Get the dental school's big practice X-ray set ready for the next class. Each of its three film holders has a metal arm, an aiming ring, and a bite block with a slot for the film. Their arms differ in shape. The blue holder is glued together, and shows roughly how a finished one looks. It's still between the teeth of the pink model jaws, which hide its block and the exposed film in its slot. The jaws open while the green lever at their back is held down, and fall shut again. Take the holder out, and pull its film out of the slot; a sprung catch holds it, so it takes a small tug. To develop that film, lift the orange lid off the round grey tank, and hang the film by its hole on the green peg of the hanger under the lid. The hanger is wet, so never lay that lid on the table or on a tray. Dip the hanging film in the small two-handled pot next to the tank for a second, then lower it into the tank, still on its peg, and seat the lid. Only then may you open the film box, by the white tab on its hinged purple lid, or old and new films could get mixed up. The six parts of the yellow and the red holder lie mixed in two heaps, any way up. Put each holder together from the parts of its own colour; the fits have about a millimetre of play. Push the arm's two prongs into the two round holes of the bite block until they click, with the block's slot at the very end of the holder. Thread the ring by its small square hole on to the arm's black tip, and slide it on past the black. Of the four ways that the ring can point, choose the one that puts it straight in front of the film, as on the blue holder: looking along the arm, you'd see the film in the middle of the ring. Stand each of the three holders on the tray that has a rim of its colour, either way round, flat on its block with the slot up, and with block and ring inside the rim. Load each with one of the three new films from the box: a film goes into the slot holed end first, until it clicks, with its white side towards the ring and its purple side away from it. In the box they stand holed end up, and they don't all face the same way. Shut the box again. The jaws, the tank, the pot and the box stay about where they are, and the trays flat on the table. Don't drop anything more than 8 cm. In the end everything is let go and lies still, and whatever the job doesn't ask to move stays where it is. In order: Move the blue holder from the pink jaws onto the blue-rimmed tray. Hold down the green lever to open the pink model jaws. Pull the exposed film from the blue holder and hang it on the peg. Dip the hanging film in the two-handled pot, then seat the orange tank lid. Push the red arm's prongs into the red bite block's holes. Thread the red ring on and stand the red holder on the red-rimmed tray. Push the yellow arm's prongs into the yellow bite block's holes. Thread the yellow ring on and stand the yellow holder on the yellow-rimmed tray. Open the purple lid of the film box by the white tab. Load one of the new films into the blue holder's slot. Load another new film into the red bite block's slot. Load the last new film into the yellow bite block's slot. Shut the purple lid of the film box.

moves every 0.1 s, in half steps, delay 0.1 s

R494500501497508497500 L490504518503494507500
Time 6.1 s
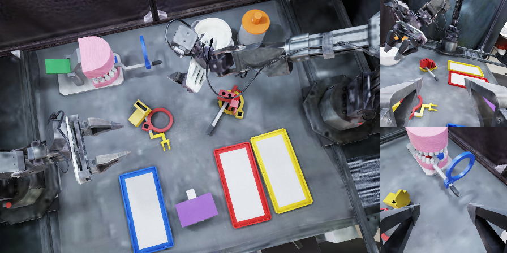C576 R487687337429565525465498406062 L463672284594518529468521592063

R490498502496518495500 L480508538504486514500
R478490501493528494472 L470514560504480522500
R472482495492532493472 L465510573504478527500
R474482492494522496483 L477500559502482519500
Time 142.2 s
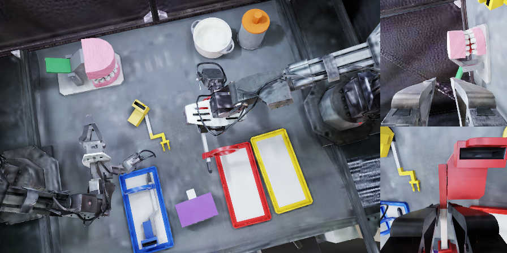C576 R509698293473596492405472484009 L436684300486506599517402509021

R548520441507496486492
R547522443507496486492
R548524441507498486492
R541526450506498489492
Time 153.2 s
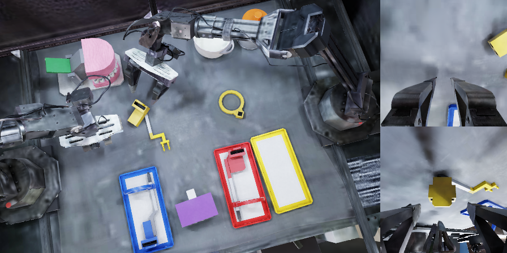C576 R466705320475579444417512555061 L437712286500600502405500470021

L506496508
L505496506
L504496505
hold
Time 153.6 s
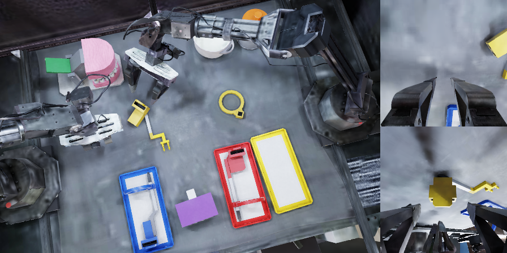C576 R466705321475579444417512555061 L438712287501600502405502470021

hold
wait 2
R496512491
R492524484
R490534478
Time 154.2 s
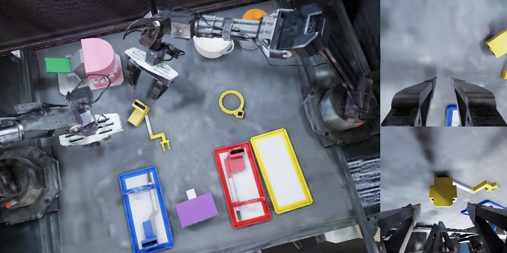C576 R465706321474579445418512556061 L438712287501600502405502470021

R491540471
R492536468
R494532472
R494526477
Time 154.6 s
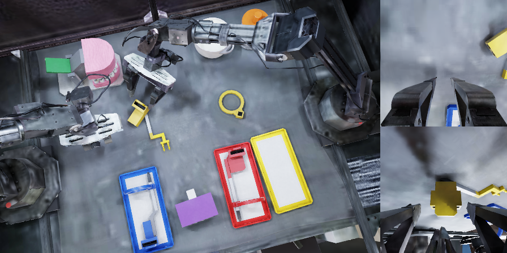C576 R464711318474579445418512556061 L438712287501600502405502470021

R494522478
R497516484
R499508487
R499506487
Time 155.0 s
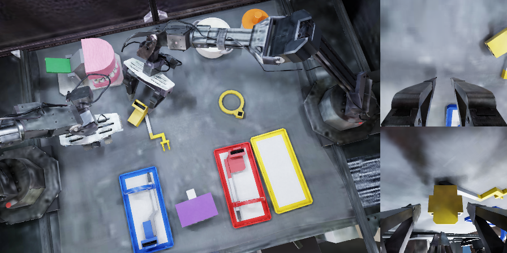C576 R463713317474579444418512556061 L438712287501600502405502470021

R499506489
R499506489
R499506489
R500504491
R499502494
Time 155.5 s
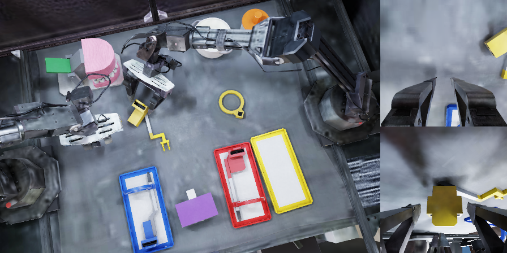C576 R463714316474579444418513556061 L438712287501600502405502470021

R499500498500498500460
R498498501498498501460
R500500500500498500460
R501500502500500500460
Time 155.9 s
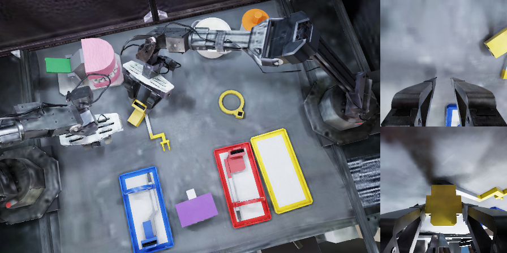C576 R463714315475579444417512555044 L438712287501600502405502470021

R501500502500500500460
R501500502500500500460
R501486502
R501474502
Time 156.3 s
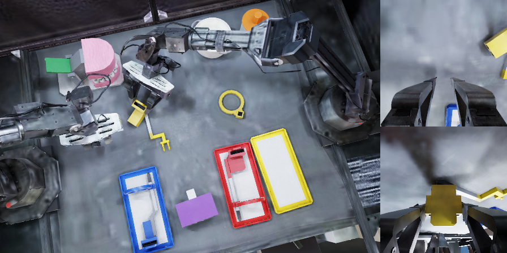C576 R463714315475579444417513554044 L438712287501600502405502470021

R499454503
R497438503
R495422504
R495410504
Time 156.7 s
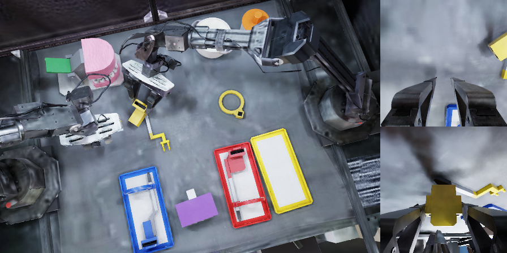C576 R464711315477579443417515554044 L438712287501600502405502470021

R495428504
R496452502
R495468504
R495472504
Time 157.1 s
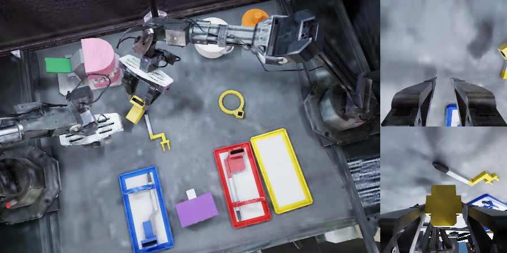C576 R463704315477579443417514554044 L438712287501600502405502470021

R497472503
R497474503
R496478502
R498488501
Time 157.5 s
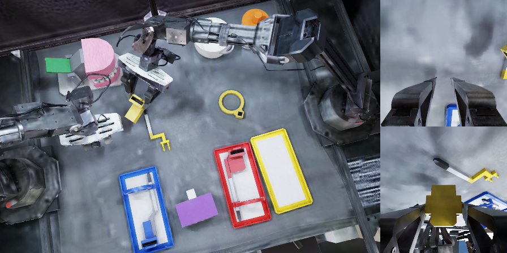C576 R463701315475579444417513554044 L438712287501600502405502470021

R498494501
R498496501
hold
hold
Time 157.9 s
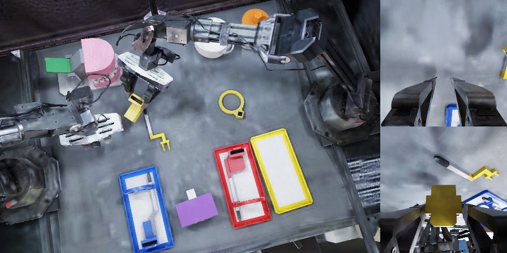C576 R463701315475579444417513554044 L438712287501600502405502470021

hold
R513498500
R525498502
R554504502
R573510501
R557512505
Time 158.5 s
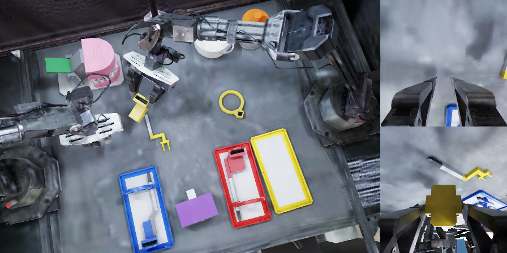C576 R470699315474579444417511554044 L438712287501600502405502470021

R563514504 L506486504
R575514501 L514470507
R575514501 L517466508
R574516503 L537470518500500500506
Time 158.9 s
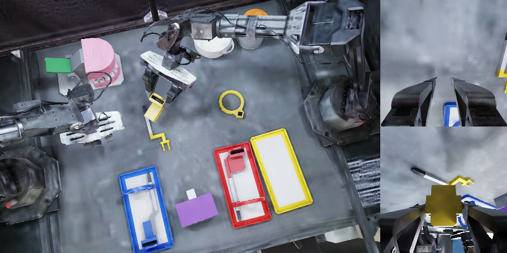C576 R480698315474579444417511554044 L440708288501600502405502470021

R578518502 L557474529500500500506
R580518503 L565478532
R580518503 L571486534
R580520501 L573494535
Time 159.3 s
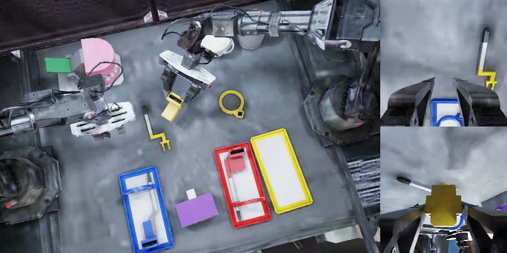C576 R492698315473578444417510554044 L450704294501600502405502470026

R579520499497500495490 L573498535
R556522498497500495490 L549498521
R546522499497500495490 L541508517
R541524499499500494490 L538516516
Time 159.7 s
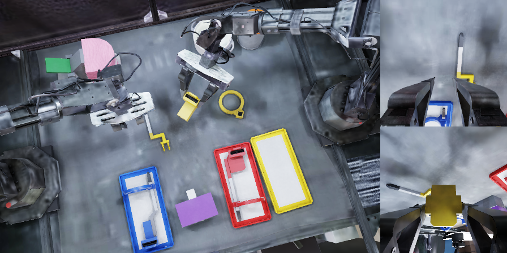C576 R502698315473578444417510554044 L460704299501600502405502470026

R541524499499500494490 L538520516
R537524499499500494490 L534516513
R530524497497500493490 L526510508
R520524500497500493490 L517512503
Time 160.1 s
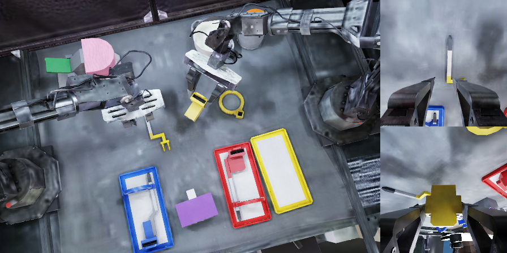C576 R506697315472579445417509555044 L465707302501600502405501470026

R515524500497500493490 L511514499
R513524499497500495490 L509514500
R514524496497500495490 L508514498
R513524499498498492490 L508516498498500501500
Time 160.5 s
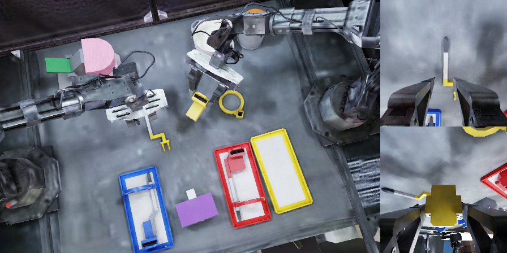C576 R507698315473578444417510555044 L466710302501600502405501470026

R508520498499500494490 L505516497
R506516499 L506510499
R504514500 L505502497
R502510499 L504498498
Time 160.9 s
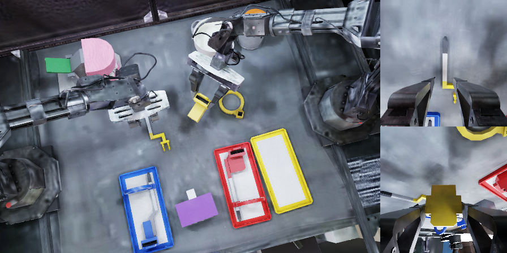C576 R508699315474579444417511555044 L467712302500600501405500470026

R500506500 L504498498
L504498498
L504498498
L504498498
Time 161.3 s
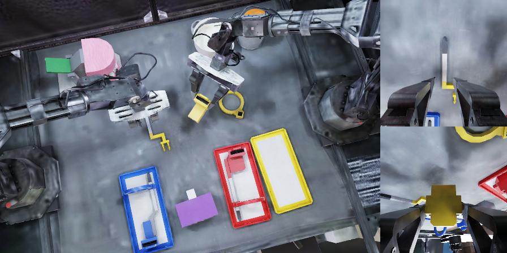C576 R508700315474579444417512555044 L467712302500600501405501470026

hold
L502514499
L501528497
L500540496
L496544495
L490542493
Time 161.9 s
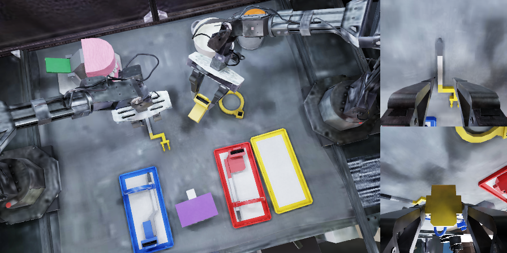C576 R508700315474579444417512555044 L469716303502600502405503470026

L488538492
L488532492
L488530492
L490522492
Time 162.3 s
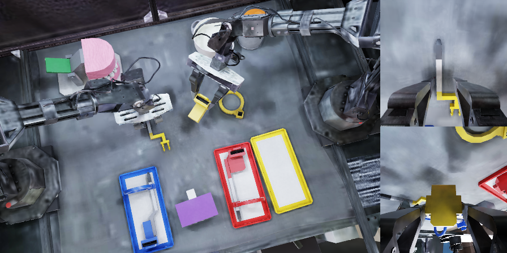C576 R508700315474579444417512555044 L469721303502600502405503470026

L490514492
L488510492
L488510492
L488510492
L488510492
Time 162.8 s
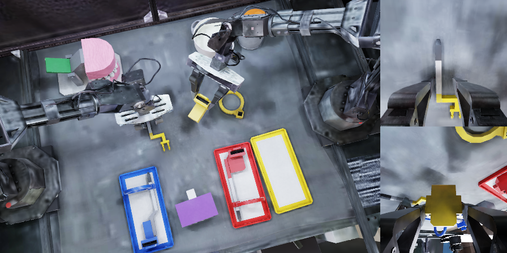C576 R508700315474579444417512555044 L468722303502600502405502470026

L490506493
L494504496
L497502499500502500474
L500500500500502500474
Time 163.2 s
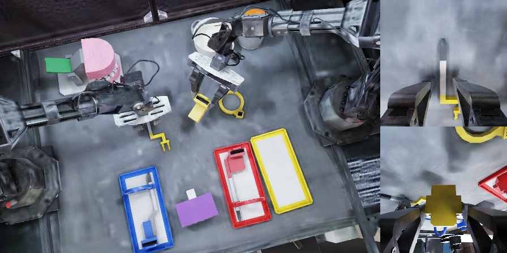C576 R508700315474579444417512555044 L467722302501600501405501470014

L500500500500500500486
L500500500500500500493
L500500500500500500493
L500500500500500500493
L500486500
L500474500
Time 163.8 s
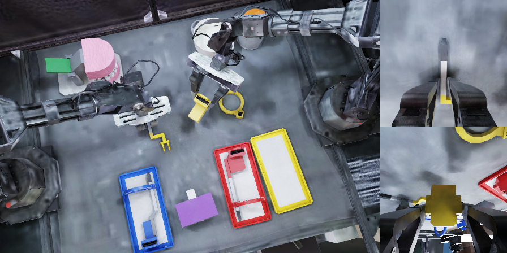C576 R508700315474579444417512555044 L467722302500600501405501470008

L503456501
L506438504
L511424506505500496493
L512420508504500494493
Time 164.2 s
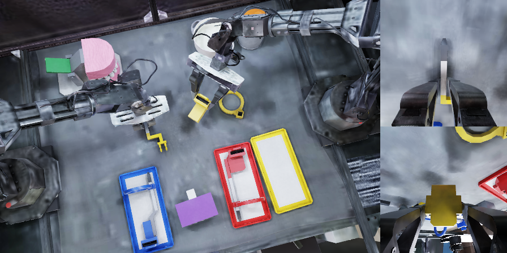C576 R508700315474579444417512555044 L466716301498600500404498470008

L514440507504500494493
L512464508
L514476507
L514480507
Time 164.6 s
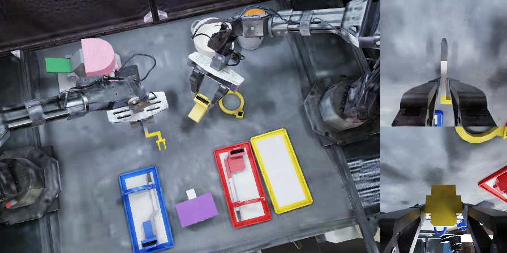C576 R508700315474579444417512555044 L465711301498600500404498471008

L512482508
L512482508
L511486506
L506492504
